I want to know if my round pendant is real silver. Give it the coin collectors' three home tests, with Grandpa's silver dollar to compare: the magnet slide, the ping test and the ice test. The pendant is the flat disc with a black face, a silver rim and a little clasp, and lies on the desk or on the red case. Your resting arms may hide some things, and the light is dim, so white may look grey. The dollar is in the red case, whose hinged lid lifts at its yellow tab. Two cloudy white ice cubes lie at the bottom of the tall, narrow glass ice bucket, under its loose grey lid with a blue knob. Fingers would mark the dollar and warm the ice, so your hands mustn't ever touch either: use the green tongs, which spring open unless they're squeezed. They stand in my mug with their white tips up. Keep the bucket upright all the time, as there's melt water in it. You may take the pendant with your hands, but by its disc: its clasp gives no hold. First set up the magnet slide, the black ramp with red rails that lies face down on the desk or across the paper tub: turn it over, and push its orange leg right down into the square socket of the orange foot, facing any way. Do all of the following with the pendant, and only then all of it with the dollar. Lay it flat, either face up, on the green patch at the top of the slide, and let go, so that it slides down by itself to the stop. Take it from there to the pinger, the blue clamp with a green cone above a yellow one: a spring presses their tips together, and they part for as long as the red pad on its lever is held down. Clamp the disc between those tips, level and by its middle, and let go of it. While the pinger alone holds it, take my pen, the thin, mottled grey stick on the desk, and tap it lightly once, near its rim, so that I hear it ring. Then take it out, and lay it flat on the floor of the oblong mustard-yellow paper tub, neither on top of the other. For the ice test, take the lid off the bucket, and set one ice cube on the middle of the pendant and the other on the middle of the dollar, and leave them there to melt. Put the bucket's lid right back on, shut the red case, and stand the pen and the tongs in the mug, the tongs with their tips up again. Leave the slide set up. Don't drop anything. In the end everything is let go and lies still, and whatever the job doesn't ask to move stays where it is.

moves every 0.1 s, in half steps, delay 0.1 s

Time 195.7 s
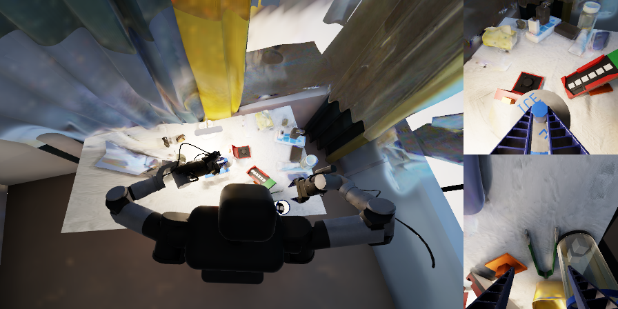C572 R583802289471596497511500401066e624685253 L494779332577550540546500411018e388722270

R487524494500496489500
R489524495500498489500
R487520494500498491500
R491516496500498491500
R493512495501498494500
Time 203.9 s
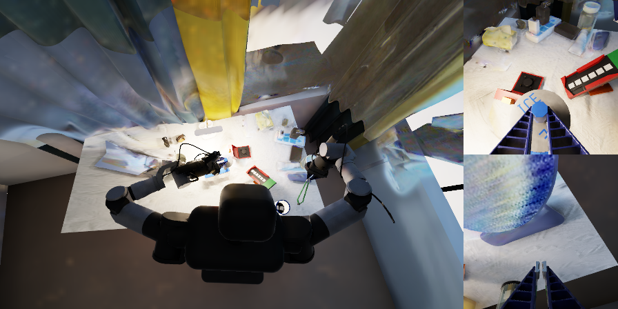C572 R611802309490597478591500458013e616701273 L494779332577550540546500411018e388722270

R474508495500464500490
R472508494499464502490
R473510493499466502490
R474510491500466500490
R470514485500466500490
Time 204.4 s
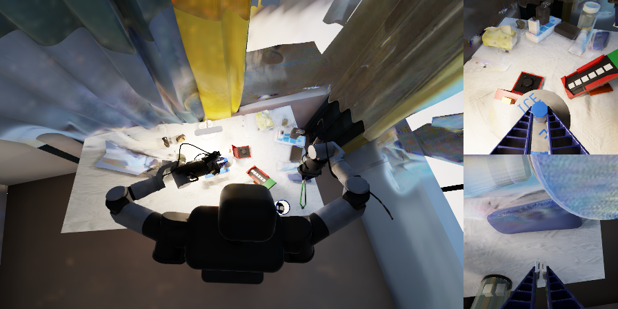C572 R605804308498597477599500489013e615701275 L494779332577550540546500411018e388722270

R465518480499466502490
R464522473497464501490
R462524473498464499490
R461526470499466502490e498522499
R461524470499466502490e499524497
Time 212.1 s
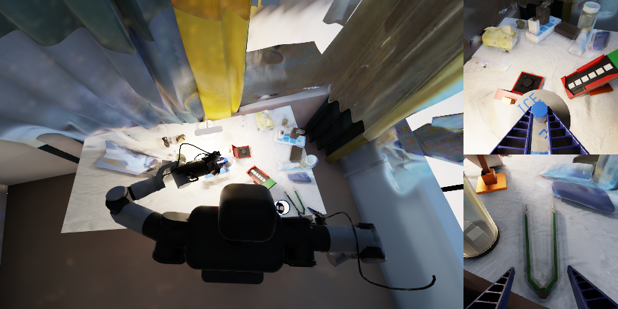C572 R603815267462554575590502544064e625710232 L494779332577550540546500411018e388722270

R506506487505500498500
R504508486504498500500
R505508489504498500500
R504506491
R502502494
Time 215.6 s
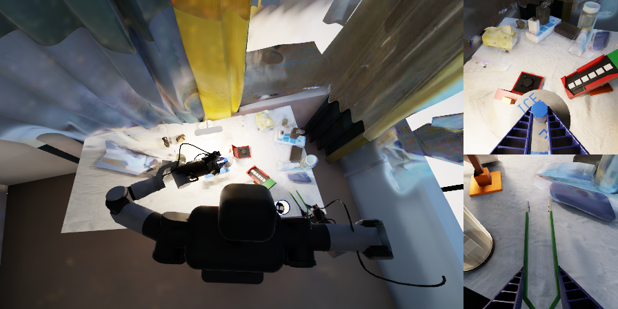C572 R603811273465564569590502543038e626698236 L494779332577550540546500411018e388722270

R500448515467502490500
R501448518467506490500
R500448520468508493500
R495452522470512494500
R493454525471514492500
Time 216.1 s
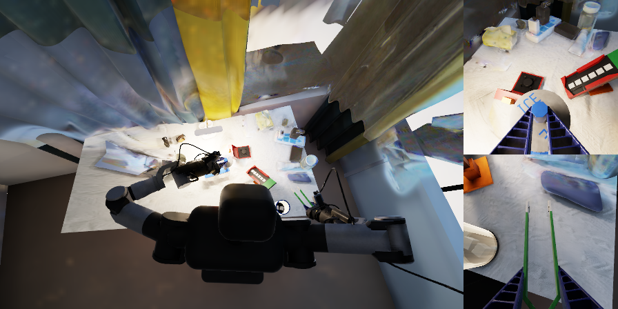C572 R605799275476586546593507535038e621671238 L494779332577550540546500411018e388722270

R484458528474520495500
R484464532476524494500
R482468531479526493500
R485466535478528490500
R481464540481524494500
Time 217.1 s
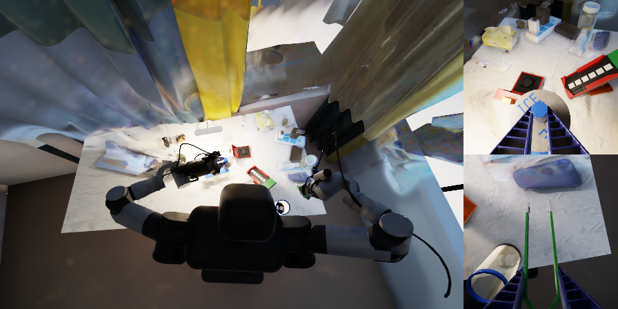C572 R598782286498600507599503483038e620668241 L494779332577550540546500411018e388722270

R481464509483530499500
R478462501484532502500
R475460491487532505500
R476458485488532508500
R479456478486534507500
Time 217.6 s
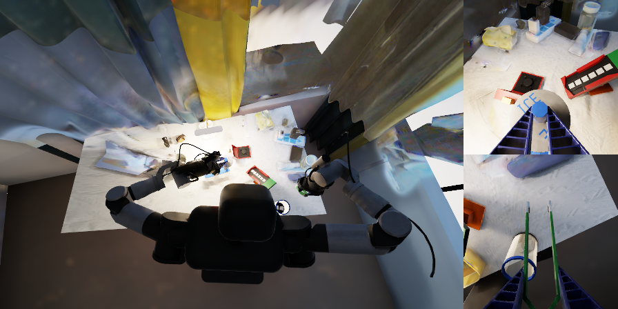C572 R591773285494599491589501455038e622672244 L494779332577550540546500411018e388722270

R478456480487534505500
R476462479489534506500
R476464479490534509500
R478472482492534509500
R479480484492536509500
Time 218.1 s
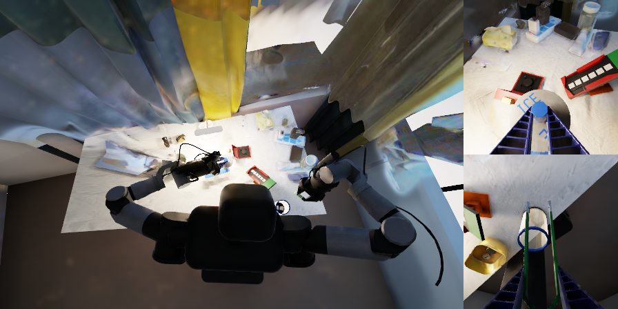C572 R584763279483597483571500430038e619666240 L494779332577550540546500411018e388722270

R479488482492536509500
R481494483493536510500
R479498484494536513500
R479500484494536513500
R481502483495534511500
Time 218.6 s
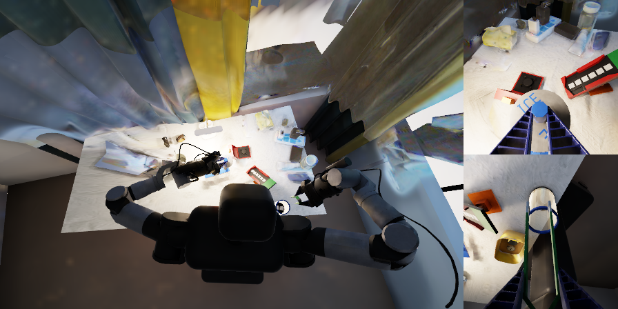C572 R578760275467593485544501410038e616660234 L494779332577550540546500411018e388722270

R481502483495534511500
R480500485494534513500
R482500486495530511500
R489502491497522507500
R490500493499518506500
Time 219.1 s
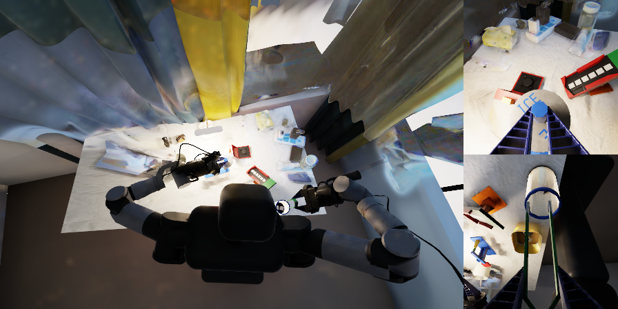C572 R574760271454589493516501401038e612655229 L494779332577550540546500411018e388722270

R488500493499518506500
R488500493497518507500
R492500494498512506500
R493500495498512504500
R491500496498514504500
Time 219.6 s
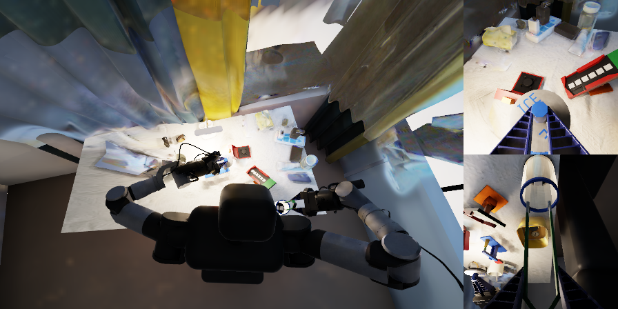C572 R571760270449586499501500400038e611654226 L494779332577550540546499411018e388722270

R494500498499510502500
hold
hold
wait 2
R500518500502502501500
R500534500501504503500
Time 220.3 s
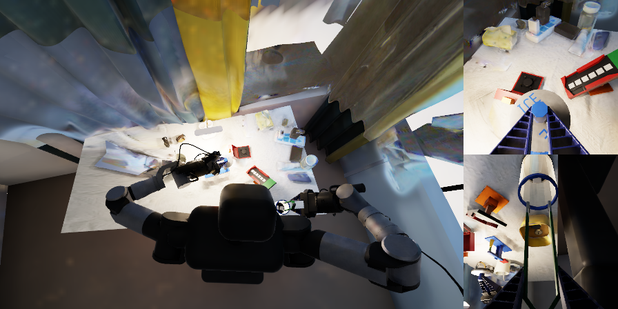C572 R570761270448585502496500400038e610653225 L494779332577550540546500411018e388722270

R498542495497506501500
R503544497498506499500
R502544496499508502500
R505546498500508500500
R505528498
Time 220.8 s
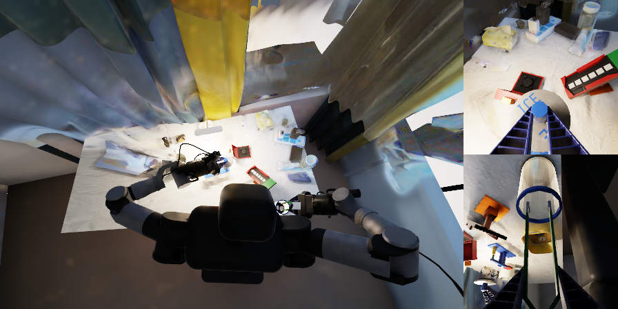C572 R570771270447585505490500401038e615658229 L494779332577550540546499411018e388722270

R505524498498504499500
R509530500500506500500
R508530497
R505522498498504499500
R504516500
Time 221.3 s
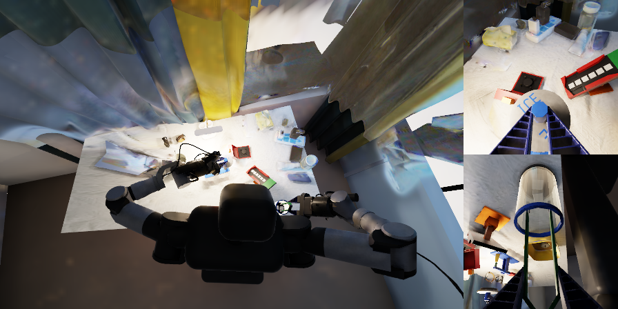C572 R571778269448585507486500401038e617662232 L494779332577550540546499411018e388722270

R505516498500504500500
R505516498
R504514500
R504514502500502500500
R504514502
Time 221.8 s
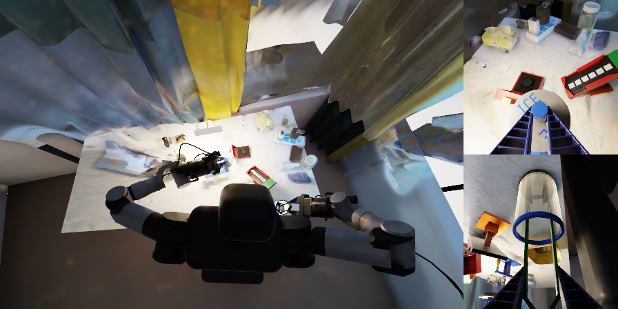C572 R572782269448585508484500401038e619665233 L494779332577550540546499411018e388722270

R503508499
R502504501
hold
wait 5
R504508500500504500500
R508516501498508499500
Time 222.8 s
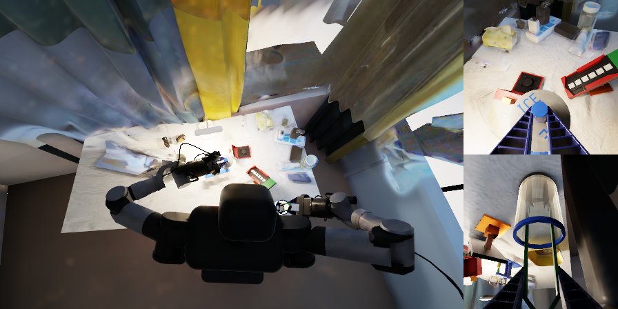C572 R572783269448585509483500402038e619666234 L494779332577550540546500411018e388722270

R506520501498506499500
R504522500
R503520499
R501516498
R501514498
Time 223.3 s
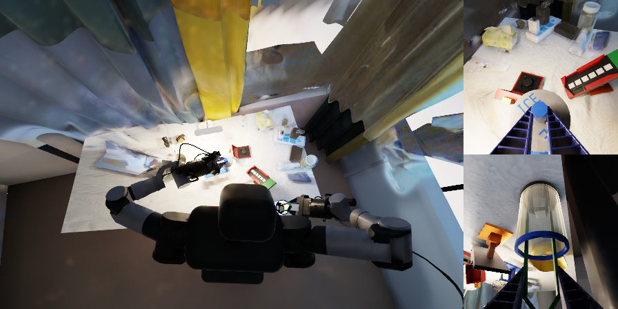C572 R573788270448585510480499402038e621670236 L494779332577550540546500411018e388722270

R501514498
R501514498
R499514497
R501510498
hold
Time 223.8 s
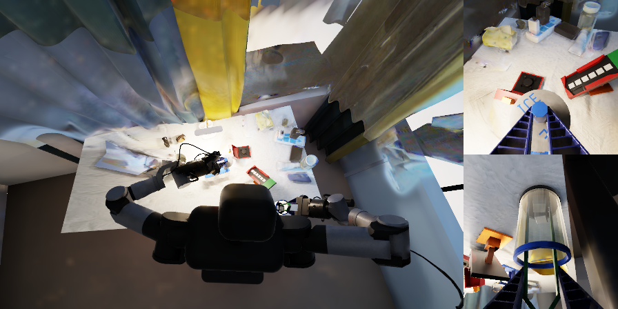C572 R573792269448585510480499402038e622672237 L494779332577550540546500411018e388722270

hold
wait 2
R498500499500502500490
hold
R498498499499500502464
R498498499499500502465
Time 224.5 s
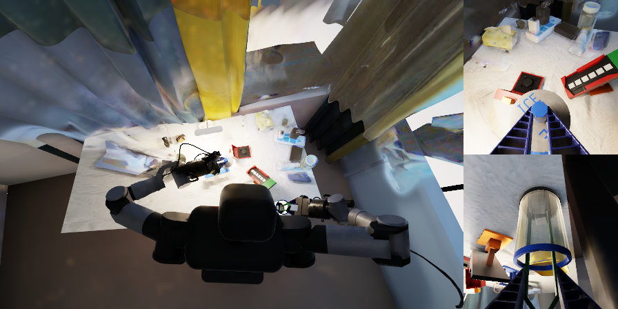C572 R574792269448585510479499402036e622673238 L494779332577550540546500411018e388722270

R500500500500500500466
hold
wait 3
R496480500
R494458499
R495440502
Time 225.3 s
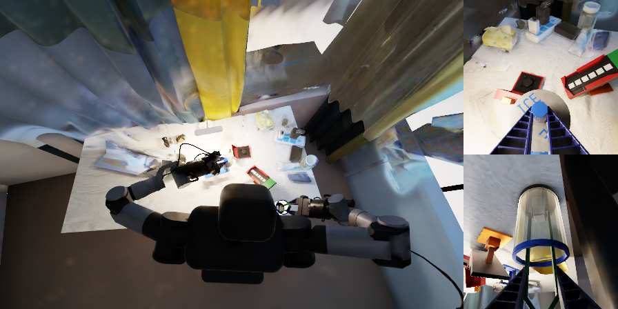C572 R573789269448585510478498402035e621670236 L494779332577550540546500411018e388722270

R493432501
R492428503502496501490
R492426503
R495426502501494498490
R493424501500492500490
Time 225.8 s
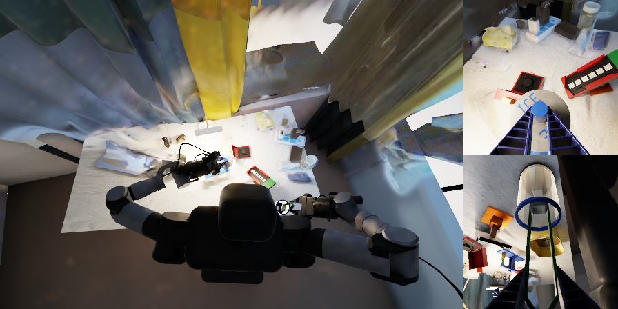C572 R572771269448585509480498402035e614658228 L494779332577550540546500411018e388722270

R492436503502490501490
R496448505503492499490
R497472503
R499492502
hold
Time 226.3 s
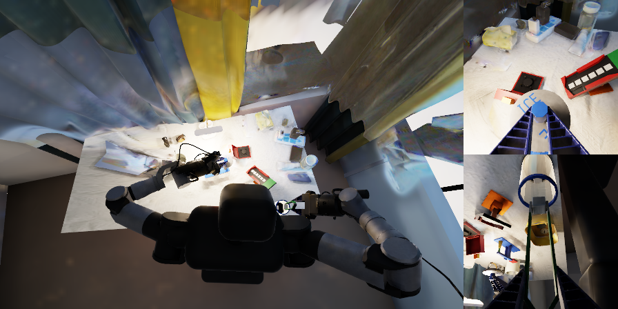C572 R571759269448585507486499401035e607651223 L494779332577550540546500411018e388722270

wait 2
R488498502500492500490
R477498503500484500490
R464500502499476502490
R460500502500470500490
R457500503500468500490
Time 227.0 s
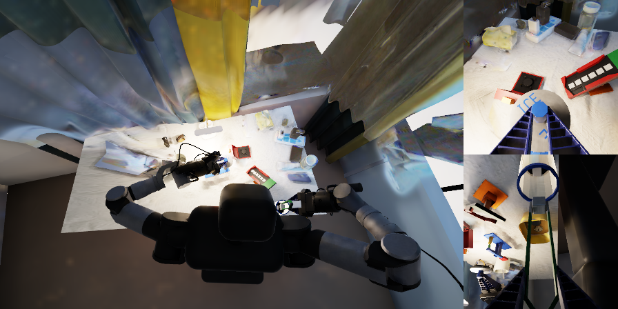C572 R566759270447585500499499400035e610653227 L494779332577550540546500411018e388722270

R456498505500468500490
R455498504502470501490
R450500504502470501490
R446500505500468500490
R445498507502468501490
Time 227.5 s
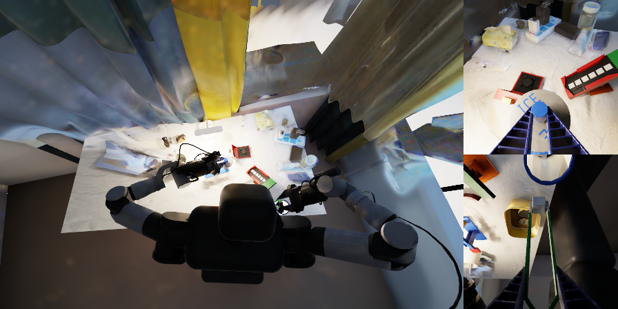C572 R554759271450585485526499404035e617662237 L494779332577550540546500411018e388722270

R442496508501468503490
R440498507501470503490
R440498513504470502490
R440498513504470502490
R442506514504470502490
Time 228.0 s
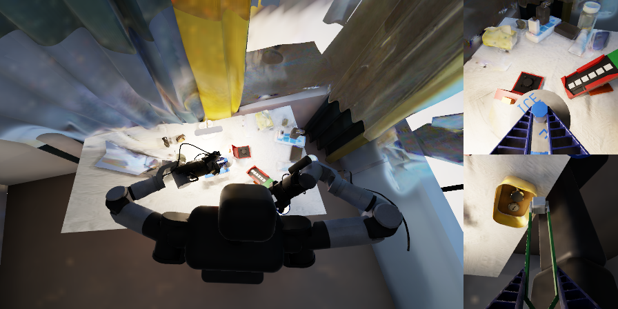C572 R539759272456585471552499415035e623686255 L494779332577550540546500411018e388722270

R446514509502470501490
R448522508500470500490
R450530509500470500490
R456540507500470500490
R463542506500474500490
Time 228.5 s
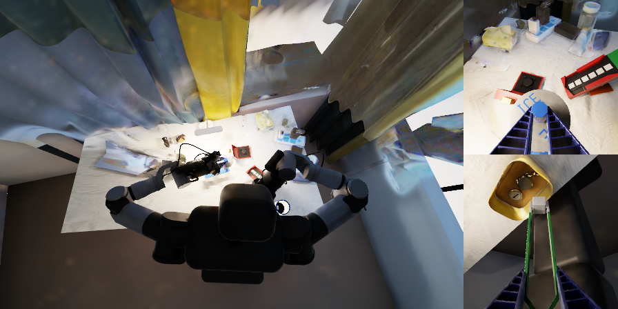C572 R525765274465585461574500433035e612707278 L494779332577550540546500411018e388722270

R477528503500484500490
R483524504500488500490e467532521
R482526505500486500490e464534522
R481524503498488499490
R485522504498490499490
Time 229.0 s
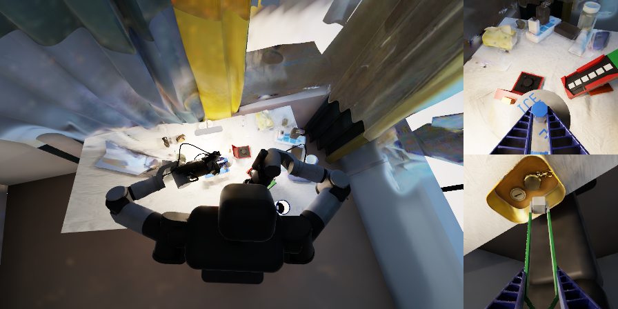C572 R519773275471585456584500446035e602716287 L494779332577550540546500411018e388722270

R490514502500492500490
R492512503500494500490
R492512503
R492512503501496498490
R493512501501494498490
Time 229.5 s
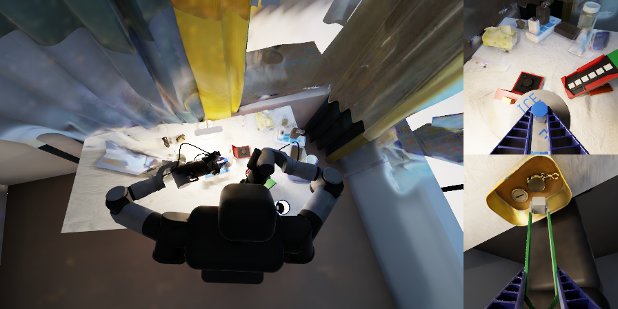C572 R517776275474585454587500451035e597719290 L494779332577550540546499411018e388722270

R493512501500494500490
R495508502
R497504503
hold
hold
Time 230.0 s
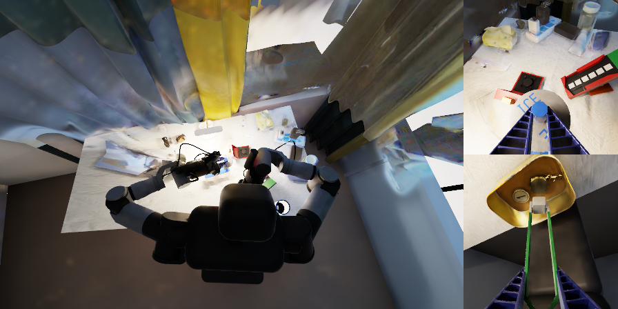C572 R515778275476585453589500454035e595720291 L494779332577550540546499411018e388722270

hold
R502522501
R502536501
R499532497
R498526499
R498524499
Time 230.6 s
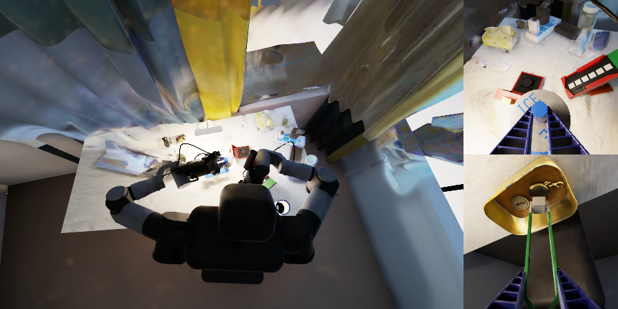C572 R515784275476585454589500454035e594723290 L494779332577550540546499411018e388722270

R501522498
R501516498
R498514499
R498510499
R498510499
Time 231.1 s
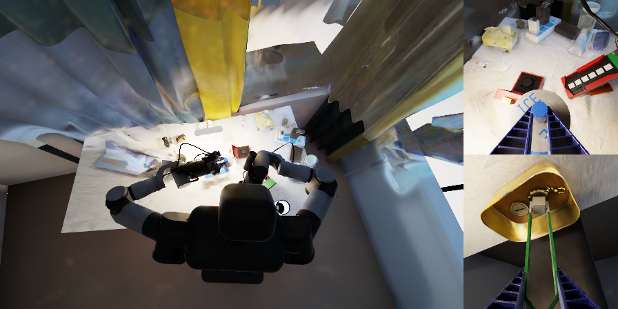C572 R515788275476585454589500454035e594725289 L494779332577550540546499411018e388722270

R500512500
R500514500
R500508500
hold
hold
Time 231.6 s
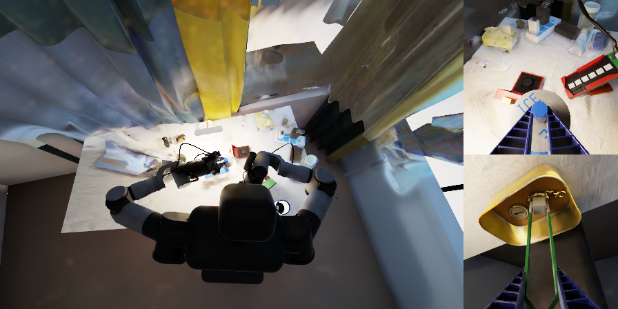C572 R516790275476585454589500454035e593726289 L494779332577550540546499411018e388722270

hold
R498502499500498500509
R498500499
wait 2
R502498501500500500509
hold
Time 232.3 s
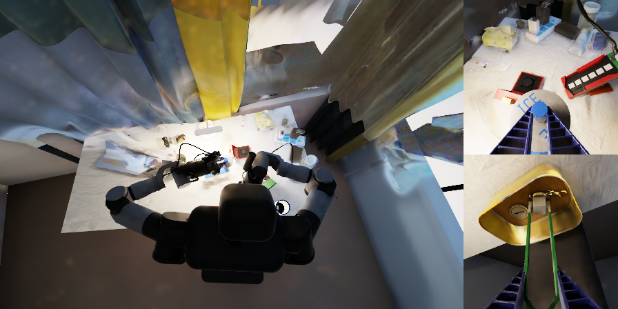C572 R515791275476585453589500454037e593726289 L494779332577550540546499411018e388722270

hold
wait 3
R500480500
R500462500
R499454502
R500452500
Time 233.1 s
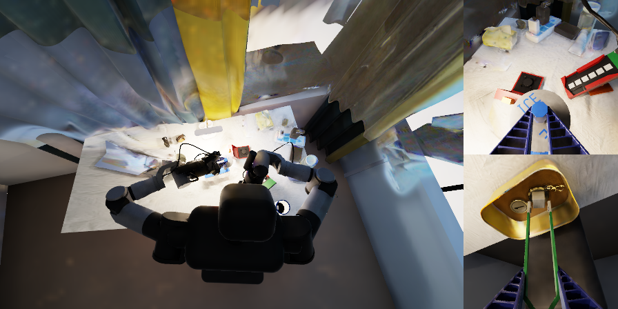C572 R515786275476585453589499454037e594724290 L494779332577550540546499411018e388722270

R499456502
R499460502
R500478500
R500494500
hold
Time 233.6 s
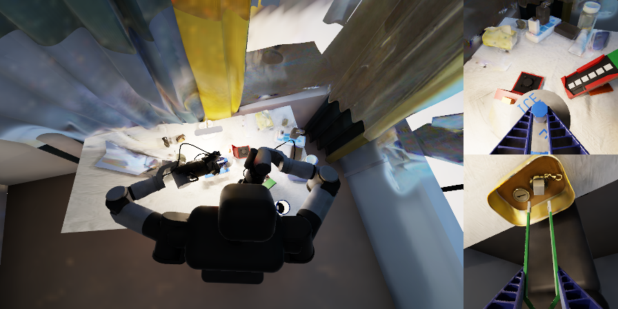C572 R515777275476585453589500455037e595719291 L494779332577550540546499411018e388722270

hold
R512484498500510500500
R525468498500520500500
R537454496502526501500
R543446492502530501500
R549450493500532500500
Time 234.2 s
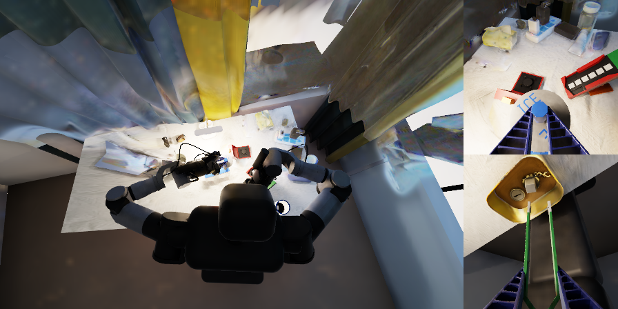C572 R522769275470585458581499441037e605713284 L494779332577550540546499411018e388722270

R551458494500532500500
R555470493500532500500
R560478491502532501500
R565488491500534500500
R569496491500534500500
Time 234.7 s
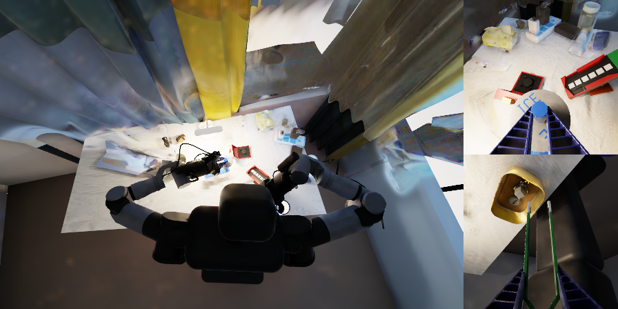C572 R536760273458585469559500420037e621694262 L494779332577550540546499411018e388722270

R571502492499534497500
R572504490497534497500
R568504490499534497500
R568506490499536497500e445394456
R538504493498522499500e468448479
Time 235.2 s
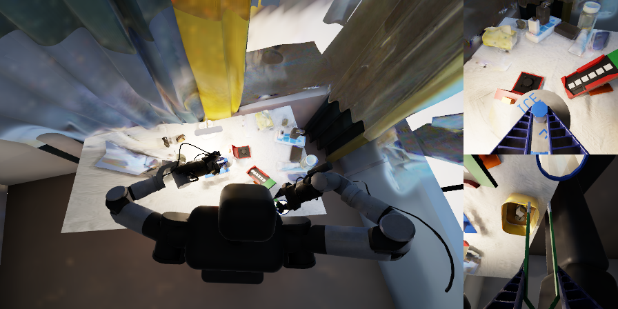C572 R553760271450585484533501406037e617662240 L494779332577550540546499411018e388722270

R535504495496520498500
R538502497500524500500
R538502499501522498500
R529502499499518497500
R526502500501518498500
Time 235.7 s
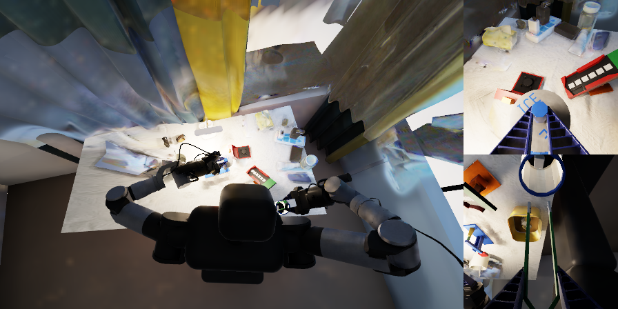C572 R562760270448585492515500401037e610652234 L494779332577550540546499411018e388722270

R524502500500516500500
R520502500500512500500
R515500500500508500500
R515500500500510500500
R515500500501510498500
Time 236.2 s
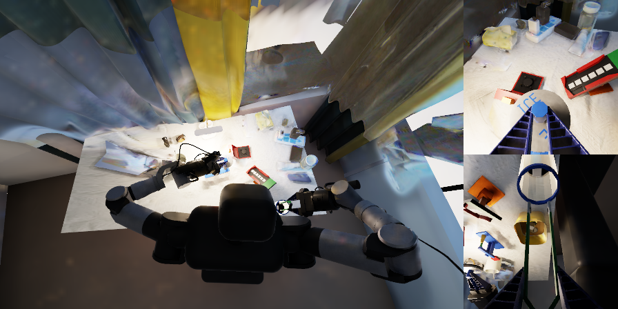C572 R567760269448585498504500400037e608650231 L494779332577550540546499411018e388722270

R517502501501510498500
R513500501500508500500e503506484
R508500501e504506486
hold
hold
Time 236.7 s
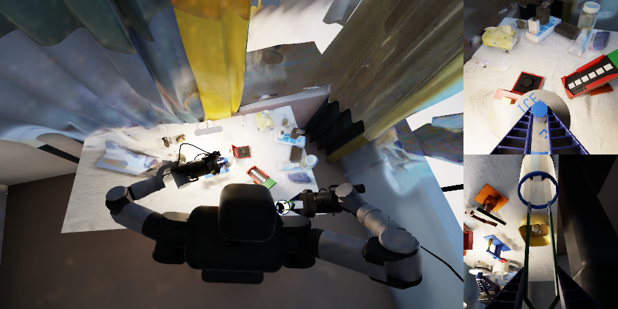C572 R569760269448586501497500400037e608650229 L494779332577550540546499411018e388722270

hold
R502520501
R502538501
R498546499
R498546499
R496548498500502500500
